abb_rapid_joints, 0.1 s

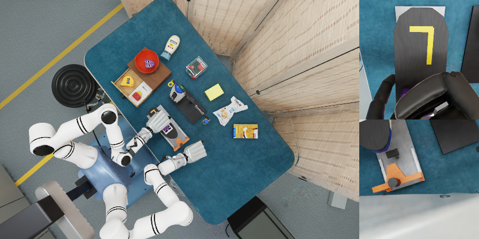R joints 74 -78 25 -116 24 93 -47, 421 -176 172, 6 39 -92, 95 -29 -6, 89, tips -32 50 140, -35 154 137, -30 80 72, -46 83 66, -64 89 60. L joints -98 -106 -33 -99 -26 110 72, 373 33 155, 0 -17 -99, 100 2 0, 68, tips 36 60 138, 39 142 136, 32 81 71, 49 85 65, 65 90 57. Camera 438 -59 1235, 2 3 -100, 78 -63 -1
T_ROB_R: MoveAbsJ [74.0,-78.1,25.1,-115.9,23.8,92.9,-47.1], vmax, fine, tool0;
T_ROB_R: g_MoveTo 88.9;
T_ROB_R: Set_thumb [-32.0,50.5,139.7];
T_ROB_R: Set_index [-34.6,154.1,136.7];
T_ROB_R: Set_middle [-29.5,79.8,72.3];
T_ROB_R: Set_ring [-46.4,83.3,66.5];
T_ROB_R: Set_little [-63.8,88.8,60.0];
T_ROB_L: MoveAbsJ [-98.3,-106.5,-33.4,-99.5,-26.5,109.6,72.1], vmax, fine, tool0;
T_ROB_L: g_MoveTo 68.0;
T_ROB_L: Set_thumb [35.5,60.4,138.3];
T_ROB_L: Set_index [38.9,142.2,135.7];
T_ROB_L: Set_middle [32.0,80.8,71.4];
T_ROB_L: Set_ring [49.1,85.4,65.0];
T_ROB_L: Set_little [65.5,90.3,57.5];

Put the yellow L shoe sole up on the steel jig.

T_ROB_R: MoveAbsJ [70.8,-78.2,18.3,-122.1,12.6,94.5,-44.7], vmax, fine, tool0;
T_ROB_R: g_MoveTo 95.9;
T_ROB_R: Set_thumb [-32.0,50.9,139.7];
T_ROB_R: Set_index [-34.6,153.7,136.8];
T_ROB_R: Set_middle [-29.5,79.8,72.2];
T_ROB_L: MoveAbsJ [-98.5,-106.4,-33.3,-99.5,-26.7,109.5,71.9], vmax, fine, tool0;
T_ROB_L: g_MoveTo 22.2;
T_ROB_L: Set_thumb [35.5,60.3,138.3];
T_ROB_L: Set_index [38.9,142.0,135.7];
T_ROB_L: Set_middle [32.1,80.8,71.5];
T_ROB_L: Set_ring [49.1,85.4,65.1];
